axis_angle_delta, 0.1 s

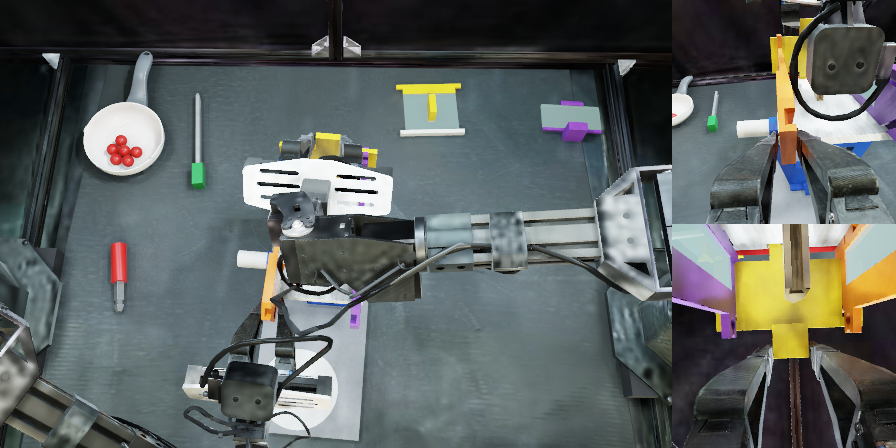R 164 2 220, 77 -5 -64, 7 100 0, 28. L -16 60 171, 99 -7 -15, -7 -100 0, 10. Camera -173 -23 868, 35 2 -94, 2 -100 -1

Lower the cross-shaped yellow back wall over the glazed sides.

right position: -0.2 0.0 -1.1; rotation: 0.18 -0.01 0.98 0.2; gripper: 0.1
left position: 0.0 0.0 0.0; rotation: -0.37 -0.86 -0.34 0.1; gripper: 0.0
